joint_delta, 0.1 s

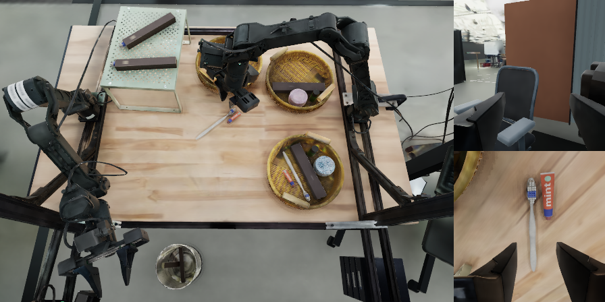R joints -4 122 101 -61 -10 137, 5 -14 95, -16 17 -97, -78 -63 2, 33. L joints -66 120 60 68 -1 0, -514 230 215, -90 -41 15, -42 91 0, 55. Camera -438 -11 854, 34 0 -94, 0 -100 0

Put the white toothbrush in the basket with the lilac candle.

R521550554484514516499 L500500500500500500502
